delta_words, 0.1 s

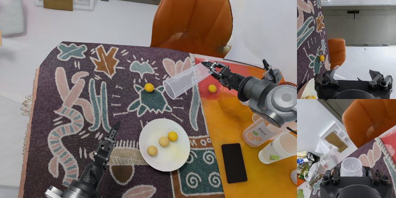R 370 647 568, -37 55 75, 76 64 -9, 52. L 76 678 316, 37 -1 93, 0 -100 -1, 88. Camera 868, 21 83 52, 97 -24 0

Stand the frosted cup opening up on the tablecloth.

R left 48 down 15 near 51 tipaway 1 cw 1 tipleft 14 close 10 L right 0 open 1
